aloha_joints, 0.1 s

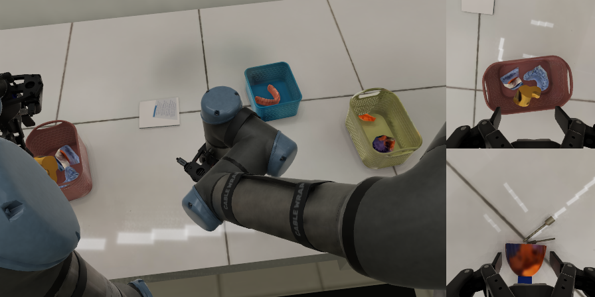R joints -39 -112 -114 -44 90 -94, 439 27 10, 0 0 -100, 59 81 0, 80. L joints -54 -93 -112 -65 90 112, 465 469 155, 0 -1 -100, -97 -24 0, 88. Camera 8 -11 855, 53 5 -85, 3 -100 -4
[-0.949, -1.628, -1.957, -1.132, 1.571, 1.946, 1.00, -0.683, -1.954, -1.988, -0.773, 1.568, -1.633, 0.91]

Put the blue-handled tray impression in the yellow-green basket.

[-0.982, -1.597, -1.951, -1.209, 1.508, 1.913, 1.00, -0.684, -1.952, -1.985, -0.777, 1.568, -1.634, 0.44]
